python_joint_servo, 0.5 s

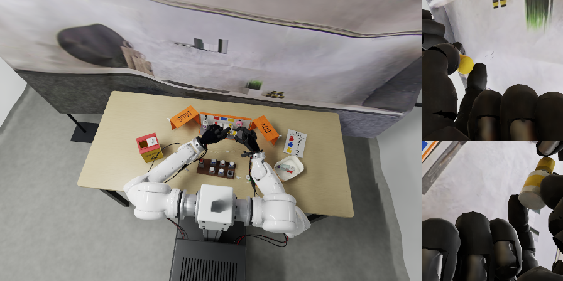R joints -89 -60 58 -87 -13 -30 -31, 455 -77 249, 9 98 18, -98 12 -13, 20, tips -36 -147 185, -19 -170 182, -25 -129 97, -21 -133 86, 2 -125 79. L joints 73 -60 -42 -88 73 -3 44, 454 -36 253, 32 -85 -42, 56 -19 81, 17, tips -31 134 200, -12 155 191, -20 121 109, -9 124 99, 0 122 84. Camera -181 10 1372, 46 3 -89, 10 -100 1
right.servo_j([-1.545, -1.048, 1.015, -1.525, -0.233, -0.526, -0.550])
right.gripper.move(0.020)
right.move_thumb(-0.036, -0.147, 0.185)
right.move_index(-0.019, -0.170, 0.182)
right.move_middle(-0.025, -0.129, 0.097)
right.move_ring(-0.021, -0.133, 0.086)
right.move_little(0.002, -0.125, 0.079)
left.servo_j([1.270, -1.045, -0.729, -1.541, 1.272, -0.060, 0.760])
left.gripper.move(0.017)
left.move_thumb(-0.031, 0.134, 0.200)
left.move_index(-0.012, 0.155, 0.191)
left.move_middle(-0.020, 0.121, 0.109)
left.move_ring(-0.009, 0.124, 0.099)
left.move_little(0.000, 0.122, 0.084)

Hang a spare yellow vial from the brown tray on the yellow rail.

right.gripper.move(0.000)
left.servo_j([1.268, -1.049, -0.725, -1.543, 1.277, -0.057, 0.752])
left.gripper.move(0.000)
left.move_thumb(-0.028, 0.136, 0.199)
left.move_index(-0.011, 0.154, 0.190)
